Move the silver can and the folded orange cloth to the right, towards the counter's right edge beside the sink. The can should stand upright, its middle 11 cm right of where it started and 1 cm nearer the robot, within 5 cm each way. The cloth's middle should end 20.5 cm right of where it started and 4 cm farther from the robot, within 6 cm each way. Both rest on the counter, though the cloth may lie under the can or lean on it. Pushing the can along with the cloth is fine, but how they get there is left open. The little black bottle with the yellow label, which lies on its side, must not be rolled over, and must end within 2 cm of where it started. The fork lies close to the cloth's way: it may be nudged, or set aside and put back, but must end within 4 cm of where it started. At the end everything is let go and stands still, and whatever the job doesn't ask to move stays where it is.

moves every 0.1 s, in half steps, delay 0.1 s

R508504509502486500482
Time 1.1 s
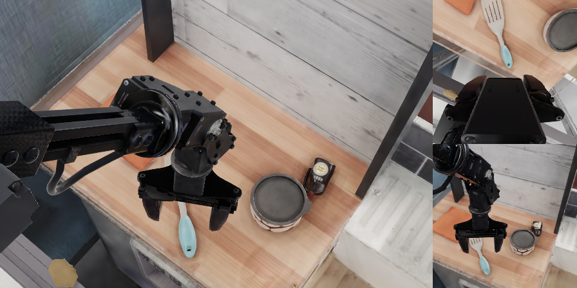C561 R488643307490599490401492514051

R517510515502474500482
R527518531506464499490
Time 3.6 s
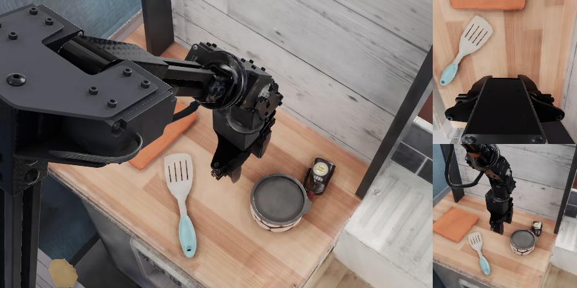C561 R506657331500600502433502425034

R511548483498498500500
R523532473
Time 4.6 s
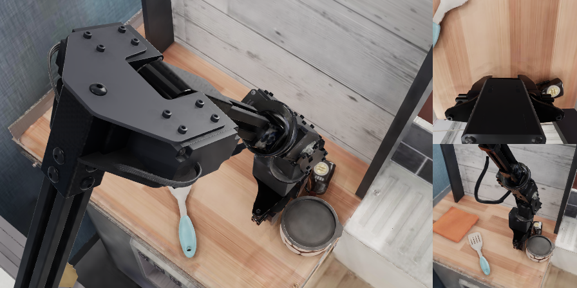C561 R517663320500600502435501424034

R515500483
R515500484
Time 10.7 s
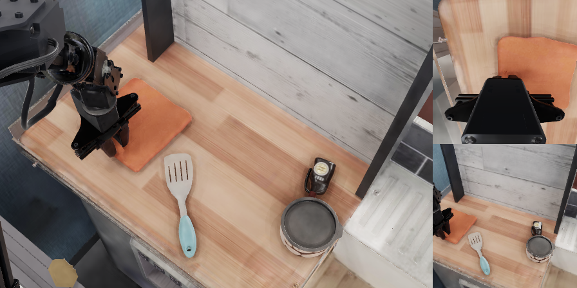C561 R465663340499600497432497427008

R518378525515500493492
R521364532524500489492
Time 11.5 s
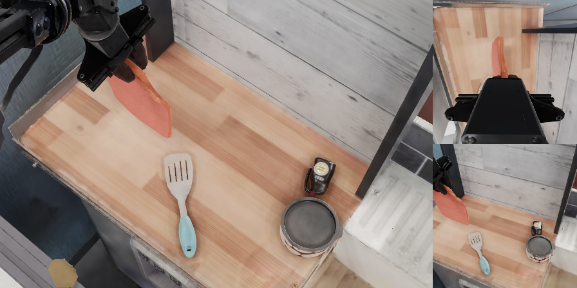C561 R480629348518594528439533427008

R656486483522502479492
R663486477519502482492
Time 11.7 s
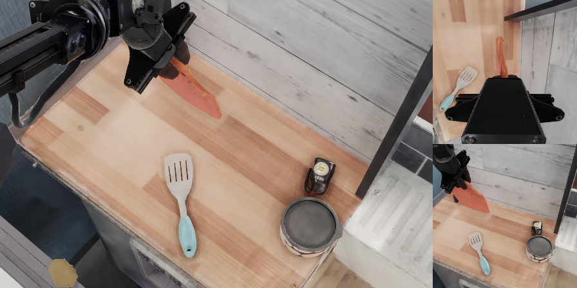C561 R493627347524590536446543428008

R645502479512506489492
R629518480507508492492
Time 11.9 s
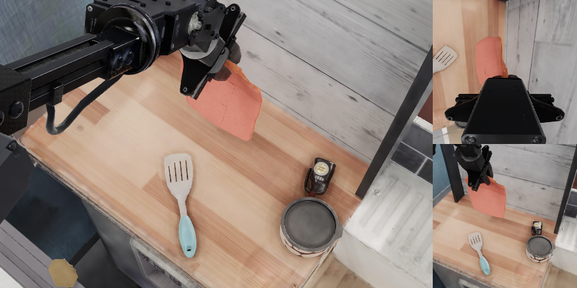C561 R507627346527587540449549429008

R585534486503506495492
R552540487503508497492
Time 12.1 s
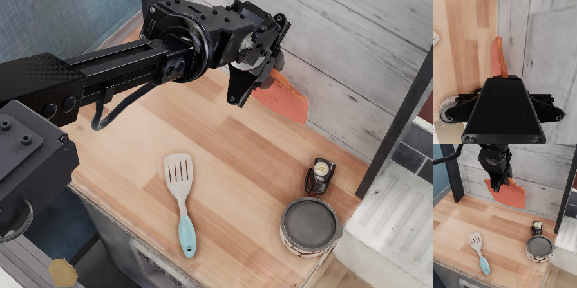C561 R515631345529587540448549430008

R517530484500504500492
R499518478
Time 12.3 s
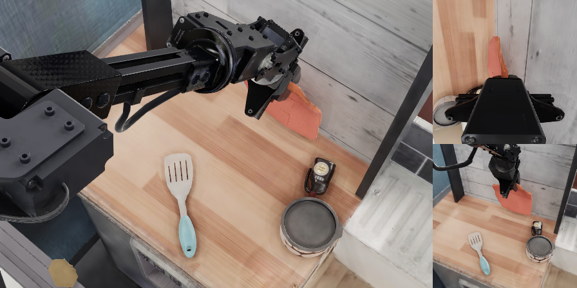C561 R517635344529587540448549431008

R485508467493502504492
R471508451486500511492
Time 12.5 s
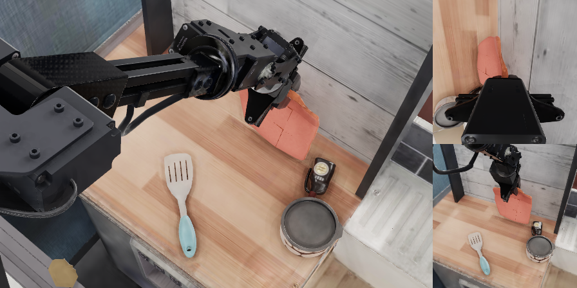C561 R515638342527588538447547430008

R465516444479500515492
R462526439475502518492
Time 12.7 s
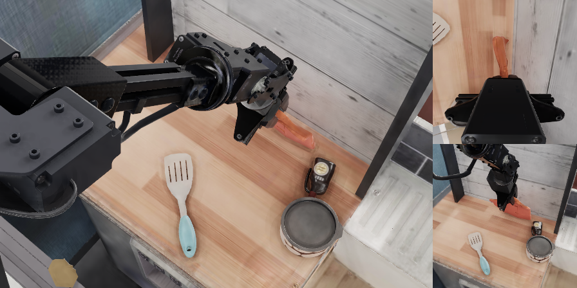C561 R511642337520593530444536426008

R465544442474500520492
R468562448472502520492
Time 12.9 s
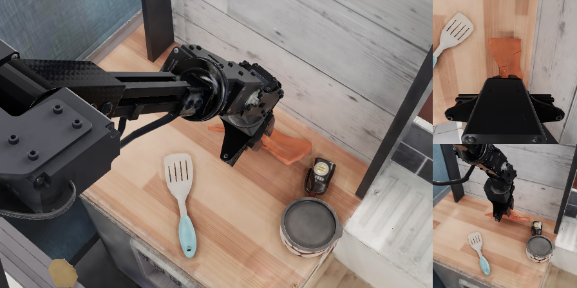C561 R508646332514596523442527423008

R477574458472500520492
R482580465472500520492
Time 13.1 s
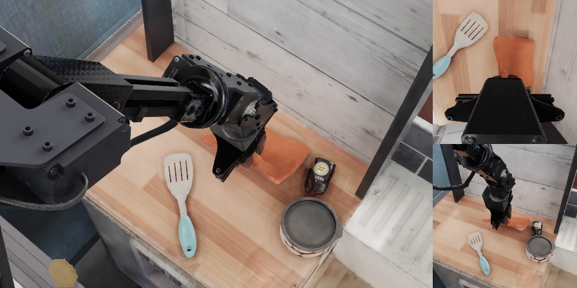C561 R505653328508599513440515421008

R492558481481500514492
R500536492488500509492
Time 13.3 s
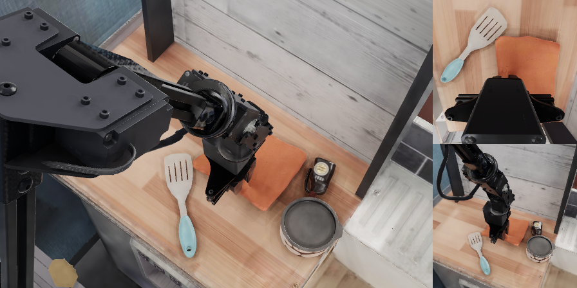C561 R503661325501600505440504420008

R506510501
R506498501
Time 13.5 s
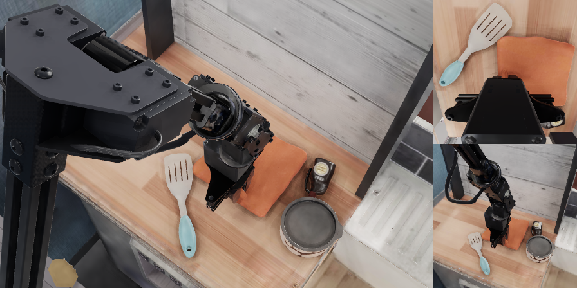C561 R503664325498600502439501420008

R508492500
R508492500
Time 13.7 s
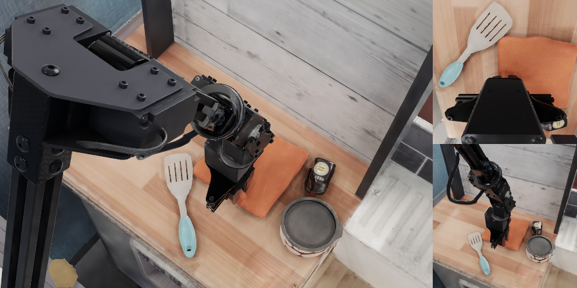C561 R503664326498600502439501421008

R506492501
R506494501
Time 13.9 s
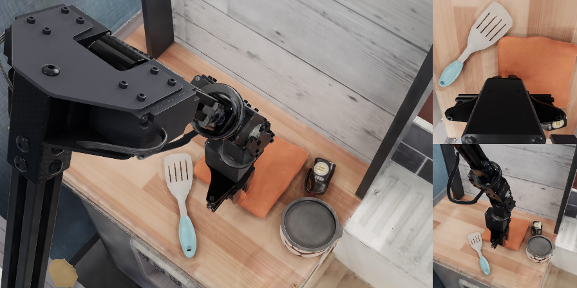C561 R503664325499600502440501420008

R504494501
R504496499
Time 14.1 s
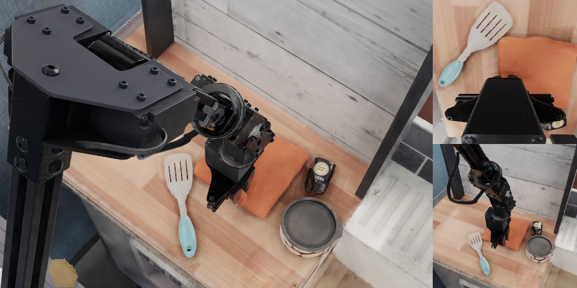C561 R503663325499600502440501420008

hold
hold
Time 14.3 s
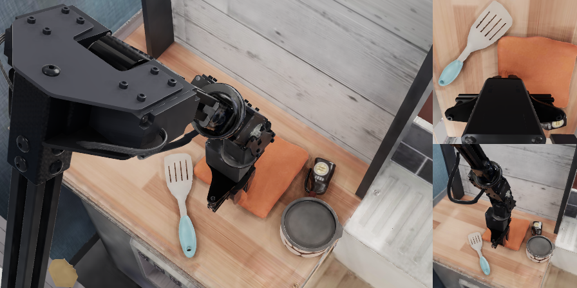C561 R504663325499600502440501420008

R500498500500500498514
R500498500500500498510
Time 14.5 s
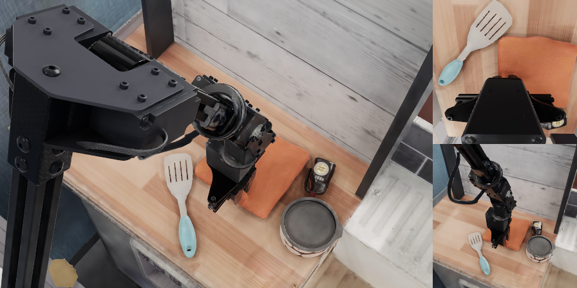C561 R504663325499600501439501421011

R498500500500500500507
hold
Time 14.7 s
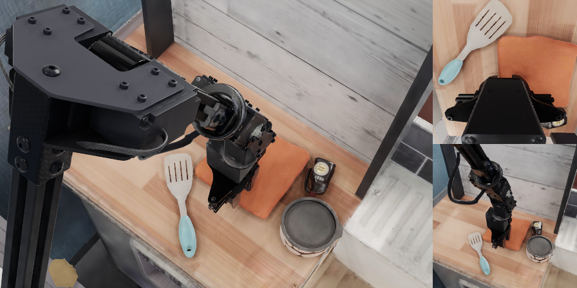C561 R504663325499600501439501421018

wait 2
R500486500
R500472500
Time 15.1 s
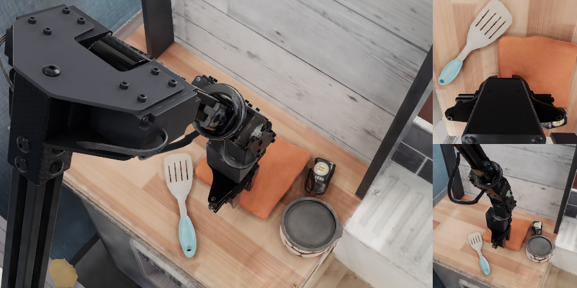C561 R503663325498600500439499421018

R497444497502500500533
R494420493503500497533
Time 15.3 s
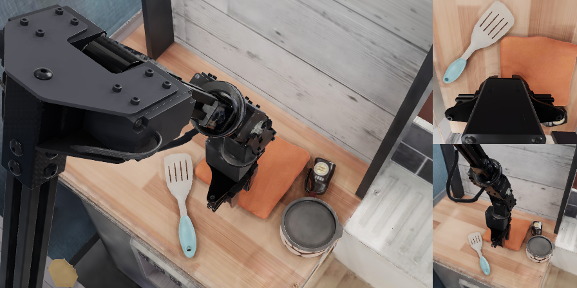C561 R503659325498600500439499420031

R489418486503500497521
R483424479
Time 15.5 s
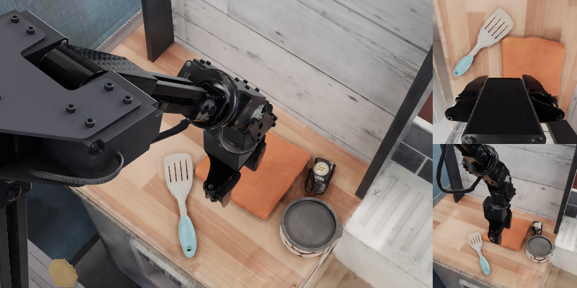C561 R502651324498600501440500420050

R488446480
R493462485
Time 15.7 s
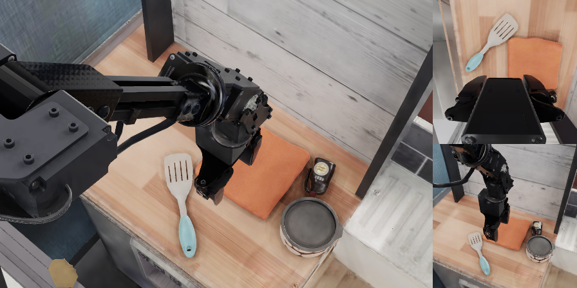C561 R501645322499600502440501420051

R496482491
R501492494
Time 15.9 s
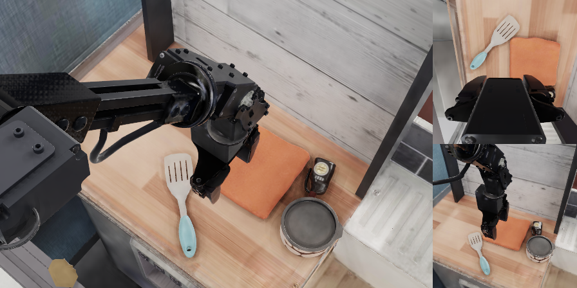C561 R500643321499600502440501420051

R501498494
R501498496
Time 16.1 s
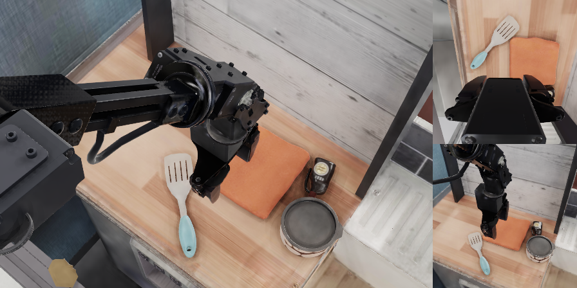C561 R500643321499600502440501420051

R501498496
R499500496
R500498498
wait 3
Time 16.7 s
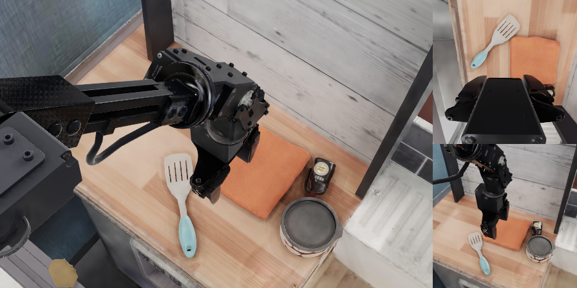C561 R500642321499600502440501420051

hold
hold
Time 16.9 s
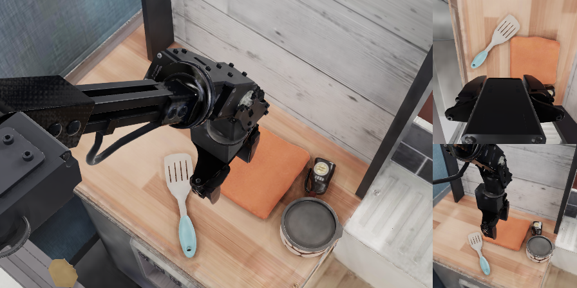C561 R500642321499600502440501420051

hold
hold
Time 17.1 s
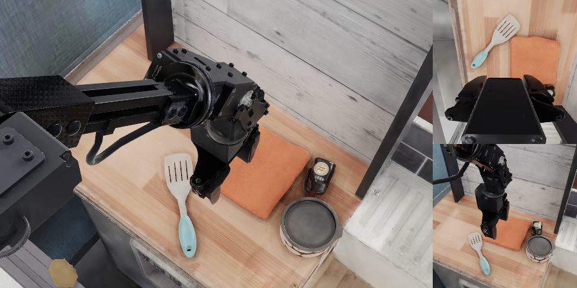C561 R500642321499600502440501420051

hold
hold
